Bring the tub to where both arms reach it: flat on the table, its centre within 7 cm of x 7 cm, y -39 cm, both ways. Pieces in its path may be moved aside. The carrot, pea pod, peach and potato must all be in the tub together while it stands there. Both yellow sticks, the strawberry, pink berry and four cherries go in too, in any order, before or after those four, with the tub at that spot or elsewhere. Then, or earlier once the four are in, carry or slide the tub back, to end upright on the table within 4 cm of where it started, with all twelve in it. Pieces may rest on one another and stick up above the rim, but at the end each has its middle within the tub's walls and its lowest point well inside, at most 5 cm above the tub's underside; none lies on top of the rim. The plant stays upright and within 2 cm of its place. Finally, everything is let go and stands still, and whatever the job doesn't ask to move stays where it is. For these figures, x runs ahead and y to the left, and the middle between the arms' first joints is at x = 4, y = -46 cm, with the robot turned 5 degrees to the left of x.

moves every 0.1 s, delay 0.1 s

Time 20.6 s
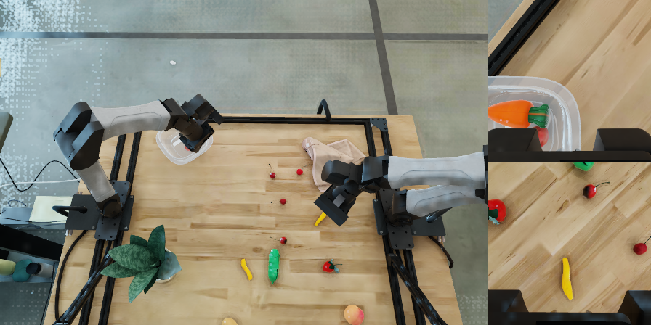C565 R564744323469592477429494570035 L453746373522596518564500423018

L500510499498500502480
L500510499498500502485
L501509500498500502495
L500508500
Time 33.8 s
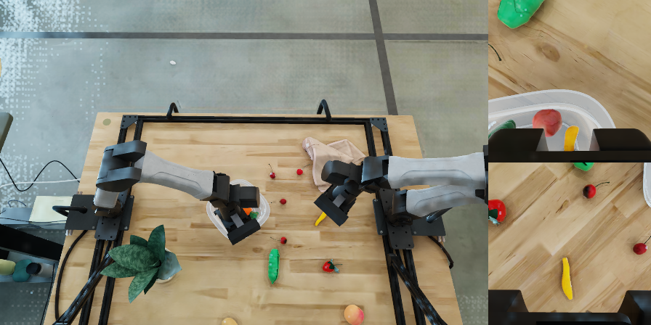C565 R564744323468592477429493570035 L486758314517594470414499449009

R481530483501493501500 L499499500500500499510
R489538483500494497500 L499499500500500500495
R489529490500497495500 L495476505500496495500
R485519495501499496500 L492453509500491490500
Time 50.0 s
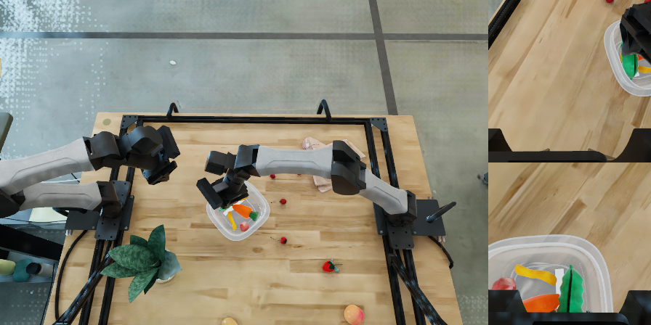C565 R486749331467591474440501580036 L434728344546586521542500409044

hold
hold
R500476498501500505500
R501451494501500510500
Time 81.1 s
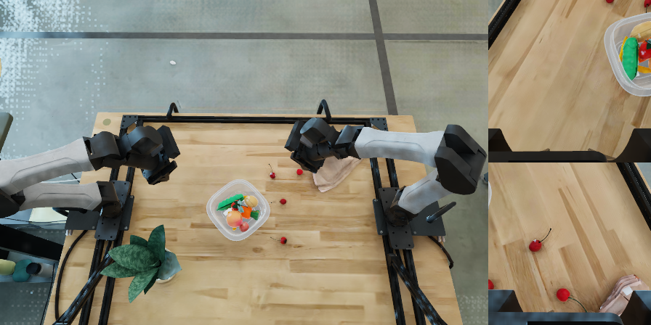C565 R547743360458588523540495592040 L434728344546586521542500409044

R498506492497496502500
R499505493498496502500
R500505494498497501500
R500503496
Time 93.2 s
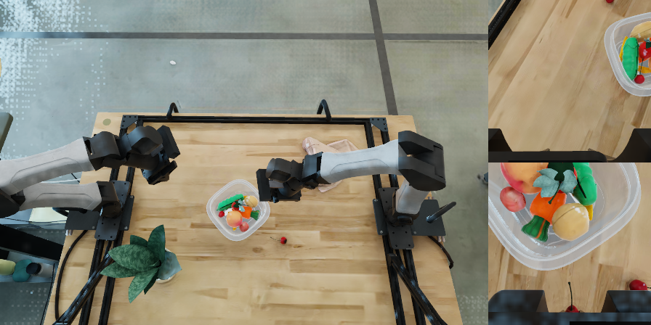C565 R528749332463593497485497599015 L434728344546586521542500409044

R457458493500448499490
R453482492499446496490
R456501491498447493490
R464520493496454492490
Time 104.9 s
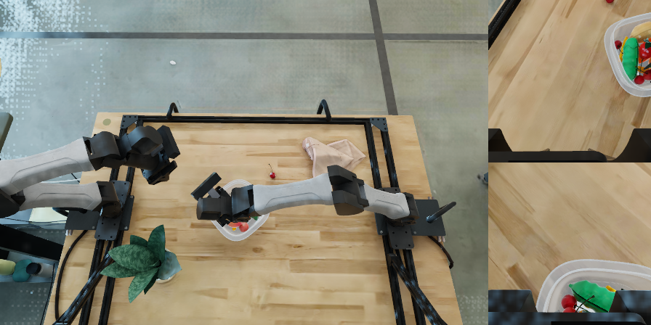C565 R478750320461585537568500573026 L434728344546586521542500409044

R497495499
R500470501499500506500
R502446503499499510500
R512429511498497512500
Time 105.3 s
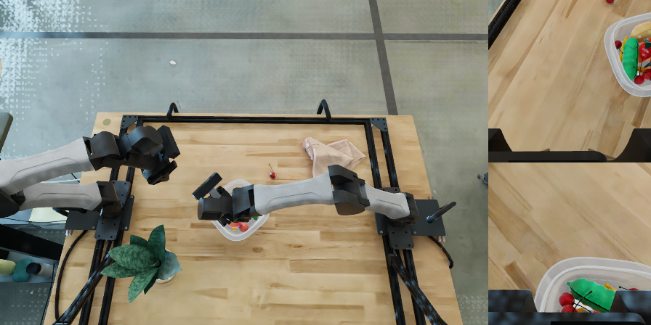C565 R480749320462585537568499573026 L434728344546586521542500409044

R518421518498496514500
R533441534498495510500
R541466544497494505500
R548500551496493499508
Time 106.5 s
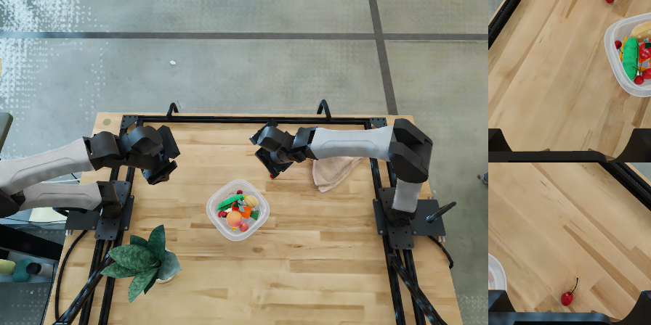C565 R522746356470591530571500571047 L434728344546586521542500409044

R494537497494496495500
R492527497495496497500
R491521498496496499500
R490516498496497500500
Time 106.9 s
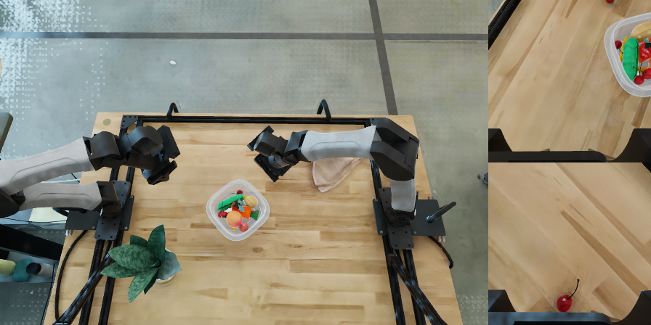C565 R524754356476593526570498572047 L434728344546586521542500409044

R489513499497497501500
R490513499497497500500
R490513499497497500500
R490513499496497500500
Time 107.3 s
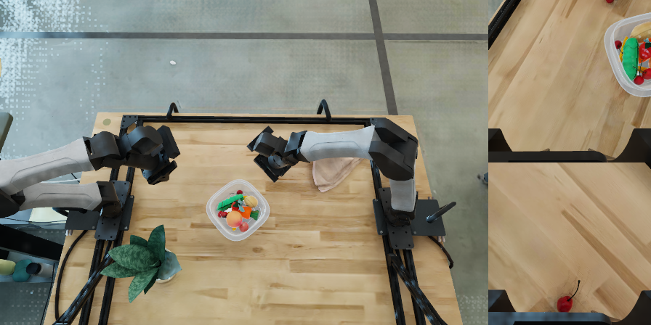C565 R523755356476593526569498572047 L434728344546586521542500409044

R492511499497498500500
R494506499
R496501501
R497498501
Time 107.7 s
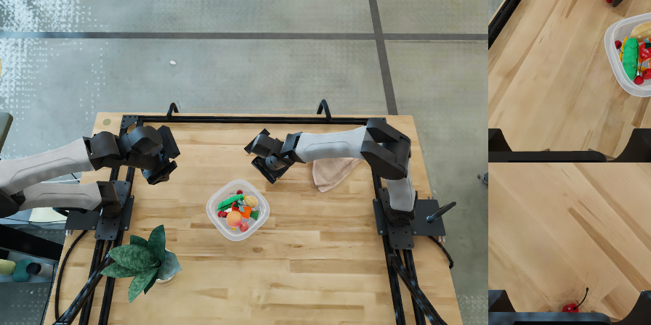C565 R522758355476594522568500574047 L434728344546586521542500409044

R498499501
hold
hold
R502501500
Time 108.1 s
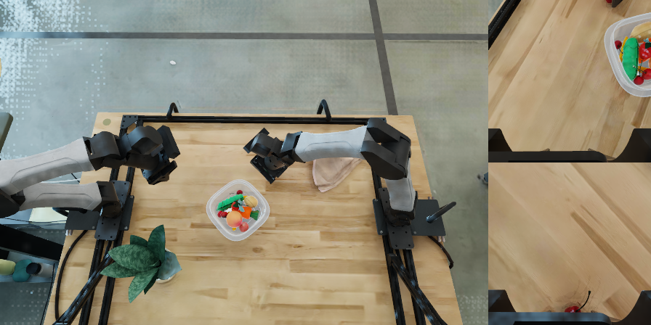C565 R521758355474594523568501574047 L434728344546586521542500409044

R502501500
R502501500
R502501500
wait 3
R502501500500500500460
R501501500500500500460
R501501500500500500466
R501501500500500500484
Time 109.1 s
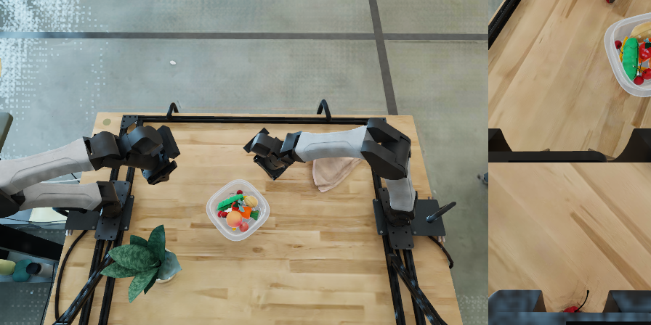C565 R521758355474594523568501574017 L434728344546586521542500409044

R501501500500500500484
R501501500500500500484
R502482496501502503490
R503462493503505507490
R493442479505509512490
R482423468507512517490
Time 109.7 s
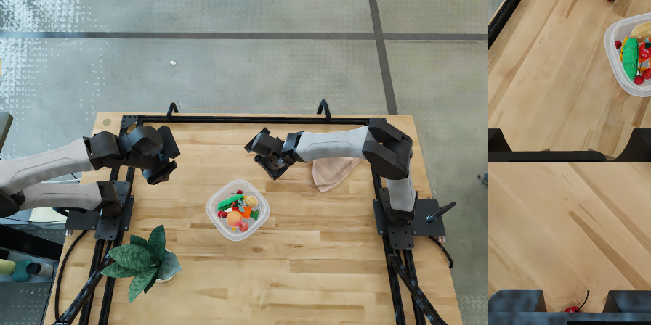C565 R521755355473594523569502572016 L434728344546586521542500409044

R470423451508514518490
R467432441508516517490
R467457438507517512490
R472478439506517508490
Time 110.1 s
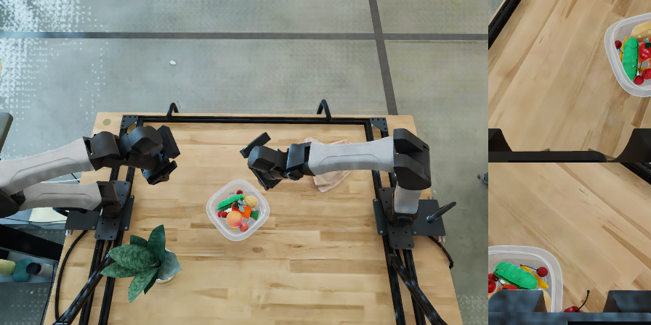C565 R509737338459585531573510568016 L434728344546586521542500409044

R482501450506515502490
R491523459506512496490
R505536476506509490490
R510537487506507489490
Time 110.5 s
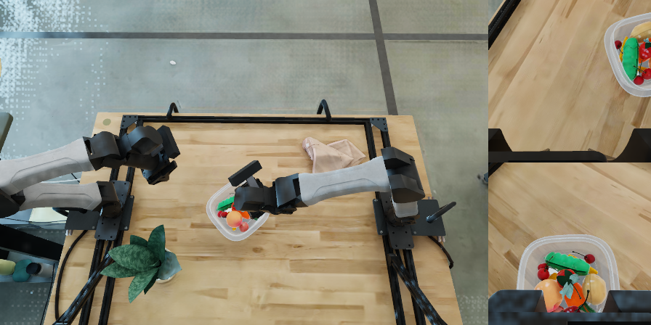C565 R499737318457582537576512563016 L434728344546586521542500409044

R509525498505505492490
R504515501504504495490
R502503502503503497490
R500497502503502499490
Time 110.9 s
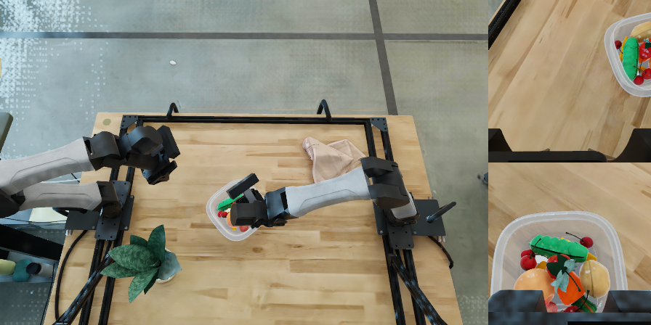C565 R502748316466585540579503561016 L434728344546586521542500409044

R501495502503502499490
R502495502503502499490
R502495502503502499490
R502495502503502499490
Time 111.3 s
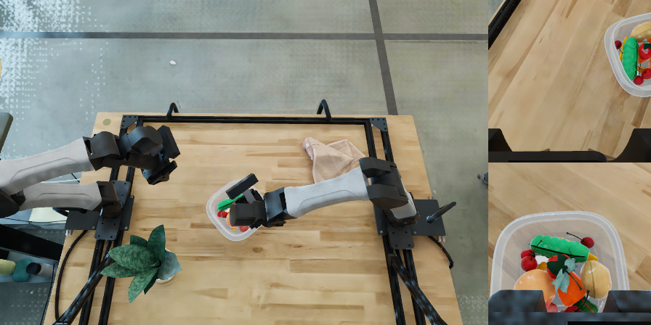C565 R501748316466585540579503561016 L434728344546586521542500409044

R502496501
R503499500
R503501499
R502501499
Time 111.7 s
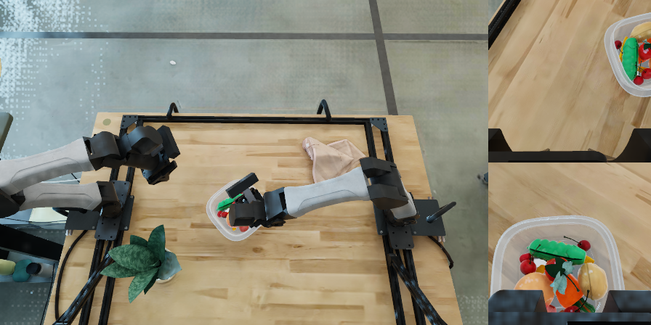C565 R501747317467584543580501559016 L434728344546586521542500409044

hold
hold
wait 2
R499500499500500501514
R499500499500500501510
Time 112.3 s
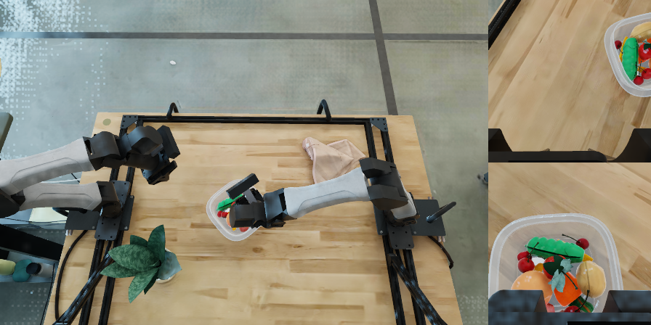C565 R502747317468584543580500559016 L434728344546586521542500409044

R499500499500500501510
hold
hold
hold
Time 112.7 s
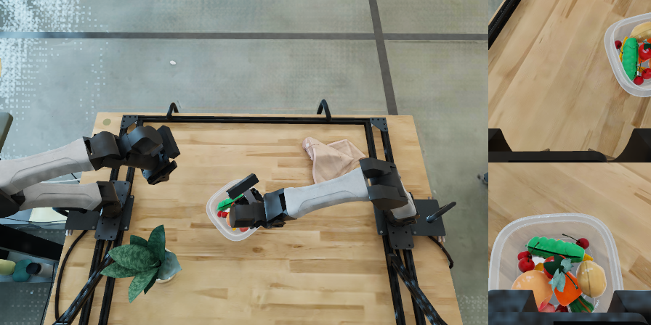C565 R502747317468584543580500559025 L434728344546586521542500409044

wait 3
R499478504499498505500
R499456508499497509500
R507440520499491509500
R515426531498485509500
R531435548498479505505 L523501499496498503500
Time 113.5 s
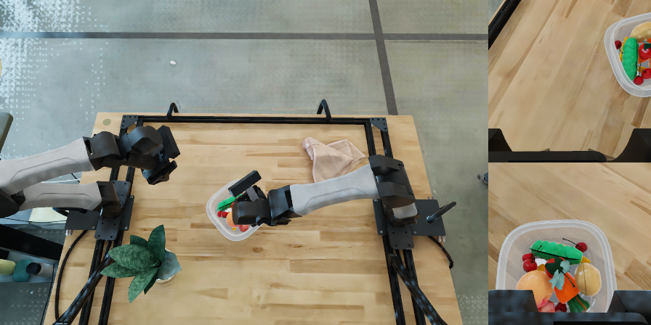C565 R503739319463583542578503562025 L434728344546586521542500409044

R545453557499473499505 L546503499492496506500
R557478557500469493529 L575506495490490506500
R561493553500465490527 L593509492491483503500
R560500549499469492533 L598509490495478498482
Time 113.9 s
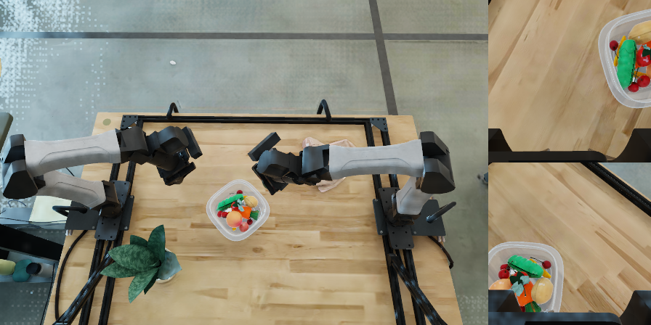C565 R518726340458583537568502573050 L447732342534593513544496410044

R558500547499473496515 L599508491498475494482
R543500536498480499509 L574510495500479495492
R528501526498484500500 L549513498501483497509
R510499510498487502500 L524508501501488498500
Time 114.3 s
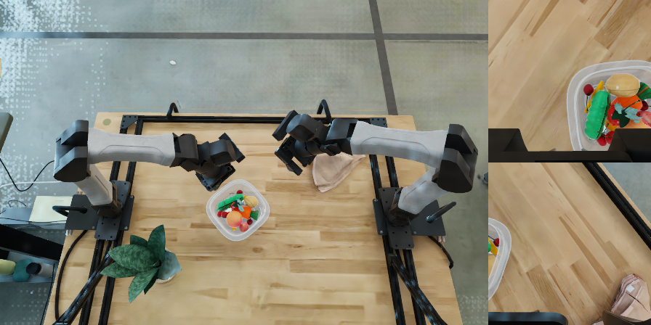C565 R538728357461587529557498582074 L473737337530594514558494419027

R502498499498489503500 L513503502502492498500
R500498494498491503500 L511498502502495497500
R499497494498493503500 L511497502502497497500
R500496495499495503500 L511497501502498497500
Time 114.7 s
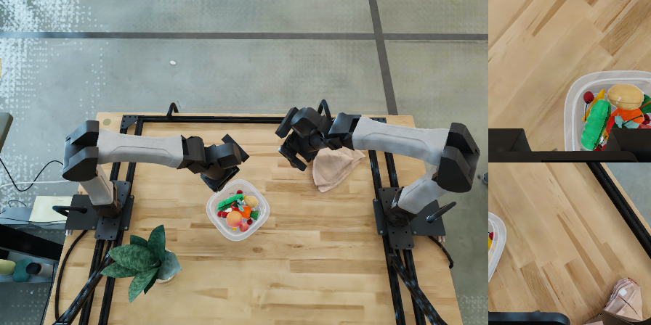C565 R539729359460588526552498586073 L475739337528595516564494423026

R500496495499495503500 L511497501502498497500
R500496496499496503500 L509498501
R500495498499498503500 L506500501
R499495500 L502501501
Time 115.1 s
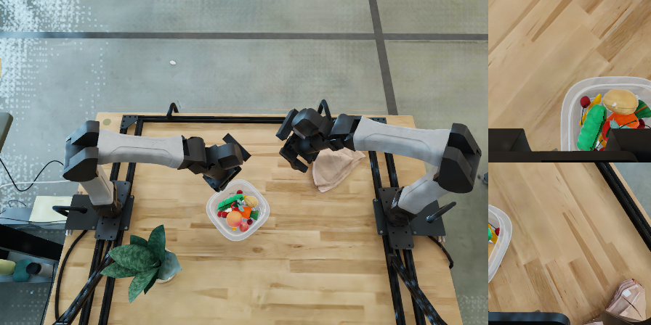C565 R539729358458588523548500588073 L477738337530594518565494424026

R500497501
hold
hold
hold
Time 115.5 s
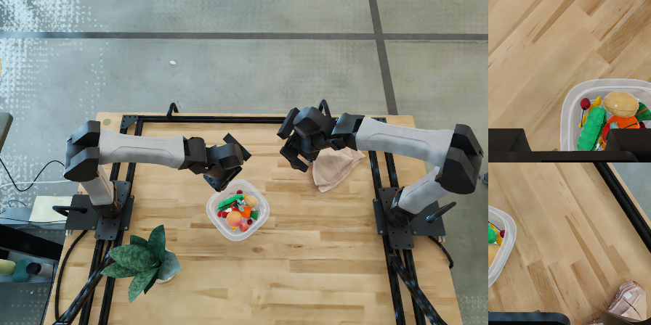C565 R539728358456587523547501588073 L477738337530593519566494425026

hold
L500512499499502504500
L500523499498503508500
L499528499498503510500
L497526498498502509500
L497514498498502506500
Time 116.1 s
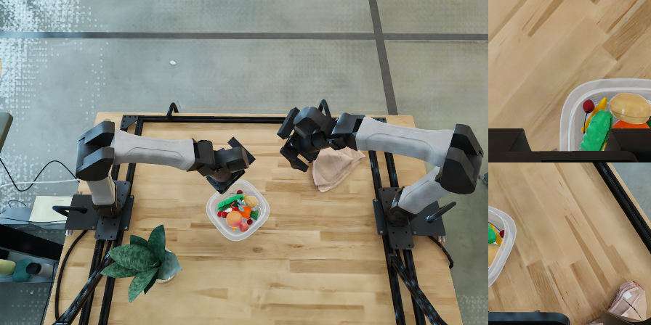C565 R539728358456587523547501588073 L478745337523596518566498425026

L499505499499502503500
hold
L498500498
L497502498499502502494
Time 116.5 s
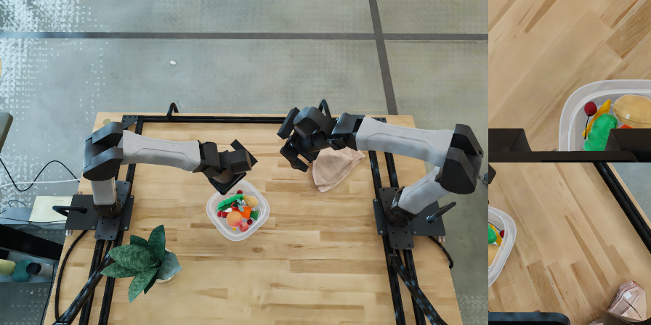C565 R539728358456587523547501588073 L478748338521596517566499425026

L497502498499502502494
L497502498499502501494
L498501499
L498501499499501501480
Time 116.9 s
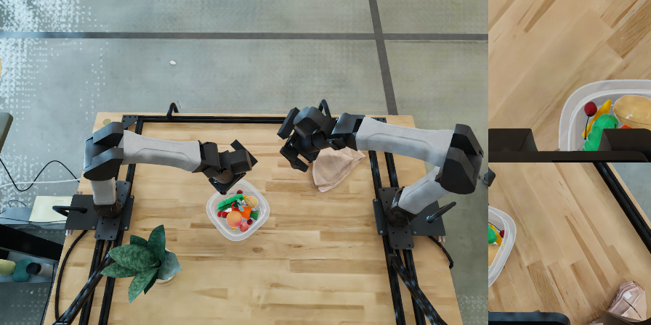C565 R539728358456587523547501588073 L478748337521596517566499425016

L498501499499501501487
L498501499499501501495
L498501499
L498501499
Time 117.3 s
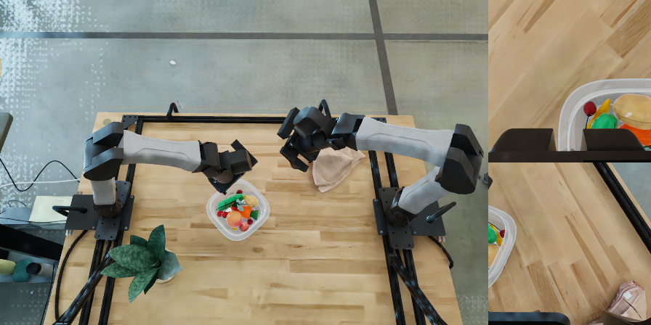C565 R539728358456587523547501588073 L478748337521596517565499424002

L498501500
L493495507500501499498
L488489514501502497498
L477489526501503497498
L467490538501502497498
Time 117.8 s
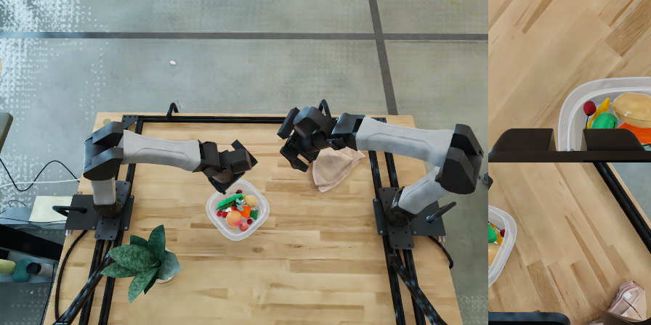C565 R539728358456587523547501588073 L477748339521596516563499423002

L461491548502501497498
L461492552503502496498
L462492551503503496498
L462492551503504495498
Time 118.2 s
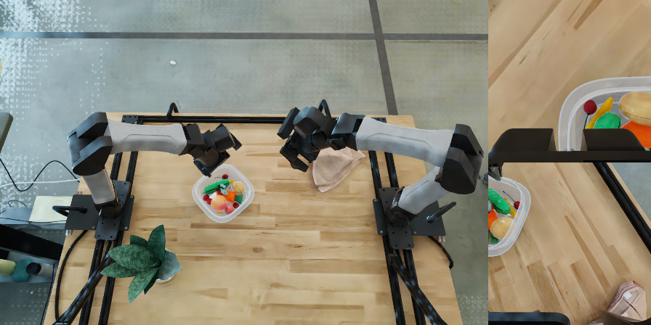C565 R539728358456587523548501588073 L464748354518597517565501424002

L462492552503504495498
L461493551503504496498
L462495551502505497498
L462499550501505498498
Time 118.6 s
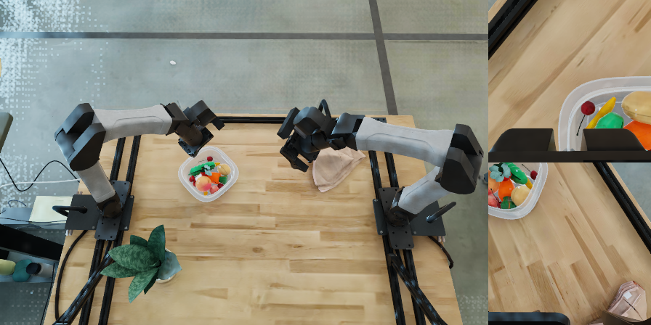C565 R539728358456587523548501588073 L450748371518597516566500425002

L461499550501505498498
L462499551501504498498
L466499548502503499498
L469498543502503499498
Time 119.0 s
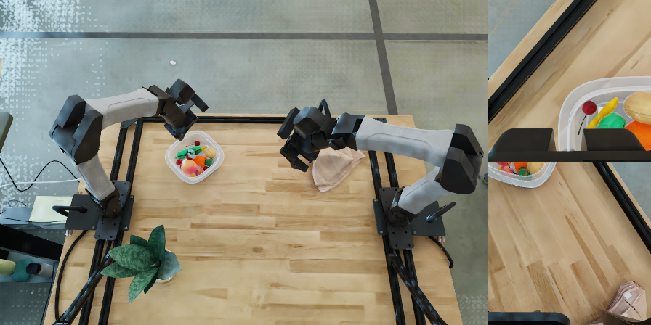C565 R539728358456587523548501588073 L438748387519597516566499425002

L476500530501503499498
L482501522
L490501511
L494501505
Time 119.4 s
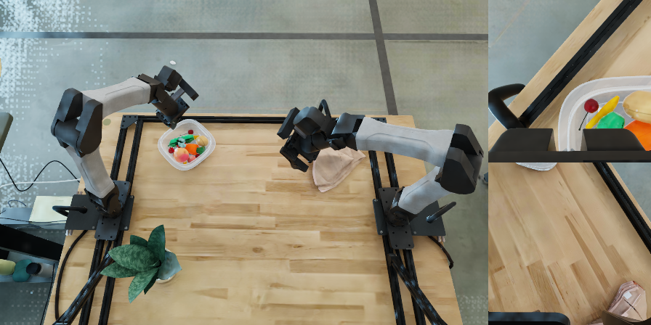C565 R539728358456587523548501588073 L431748398521596517565499424002

L496501501
L496501501
L496501501
L496501501
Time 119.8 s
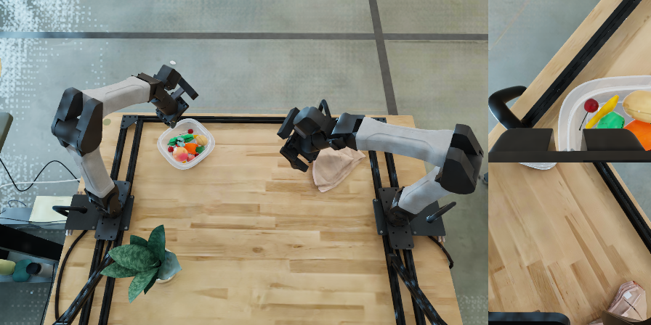C565 R539728358456587523548501588073 L431748398521596517564499423002

L496501501
L496501501
L496501501
L497501500
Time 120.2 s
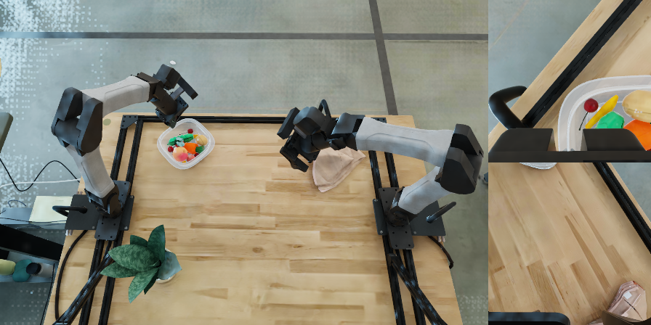C565 R539728358456587523548501588073 L431748398522596516564498423002

L498500500
L498500499
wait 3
L499500499500500501520
L499501499500500501520
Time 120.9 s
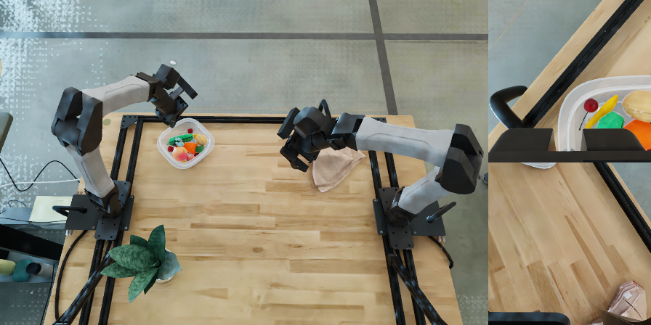C565 R539728358456587523548501588073 L430748399522596516564498423003

L499501499500500501518
hold
hold
hold
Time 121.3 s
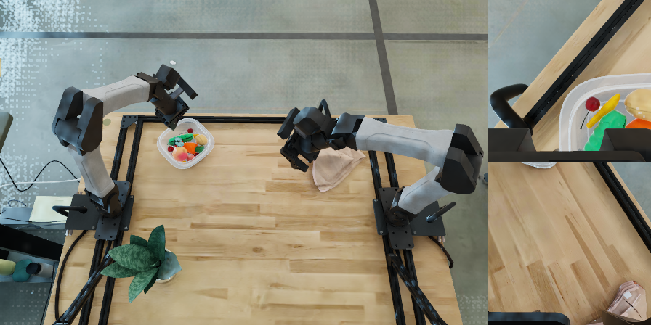C565 R539728358456587523548501588073 L430748399521597516564499423021

hold
L494481489
L486464478501501499500
L479442475504501496540
L475426477507501493540
L478442482506500494539
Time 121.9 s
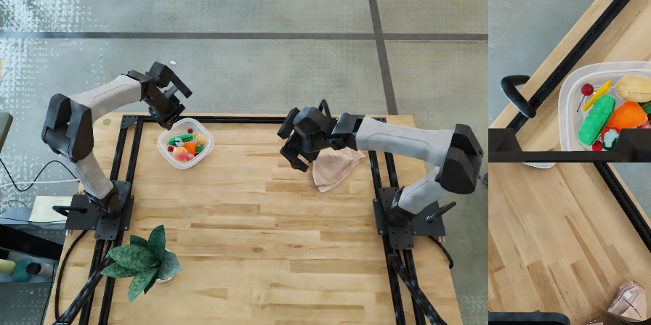C565 R539728358456587523548501588073 L426738395522596519564501423045

L485464484502500495518
L496484488499502496500
L501492492498502496500
L504492495499502496500
